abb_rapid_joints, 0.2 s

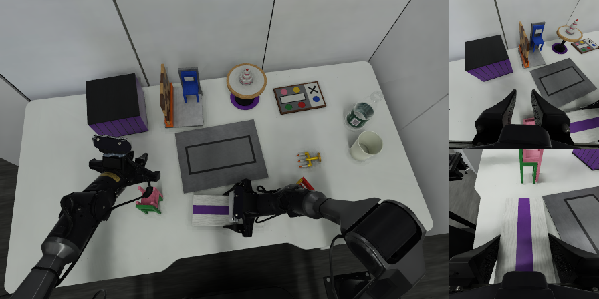R joints 30 113 -43 -80 -34 36, 250 -14 23, 9 70 -71, 99 -13 0, 84. L joints -15 84 -50 -11 14 14, 384 198 172, 67 -23 -70, -31 -95 0, 29. Camera 109 12 860, 36 -4 -93, -12 -99 0
T_ROB_R: MoveAbsJ [30.3,112.9,-42.5,-79.9,-34.1,35.6], vmax, fine, tool0;
T_ROB_R: g_MoveTo 83.9;
T_ROB_L: MoveAbsJ [-14.7,84.2,-49.7,-10.5,14.3,13.7], vmax, fine, tool0;
T_ROB_L: g_MoveTo 29.5;

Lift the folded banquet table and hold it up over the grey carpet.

T_ROB_R: MoveAbsJ [30.4,108.4,-43.3,-87.8,-33.5,45.2], vmax, fine, tool0;
T_ROB_R: g_MoveTo 67.9;
T_ROB_L: g_MoveTo 30.3;
